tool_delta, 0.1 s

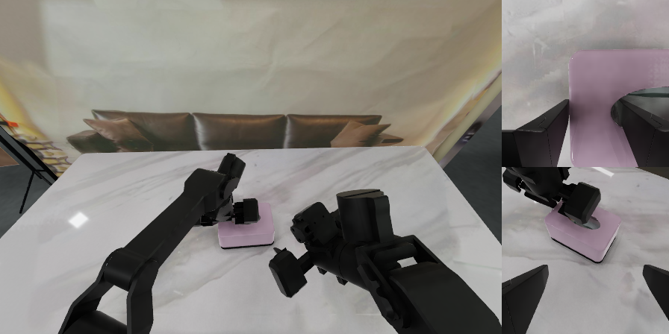R 87 411 202, -42 70 58, 81 0 58, 85. L -79 533 324, -3 96 29, 100 0 7, 42. Camera 617, -1 70 71, 100 1 0

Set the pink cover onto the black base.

R500500500500500500501 L500501503499499500497
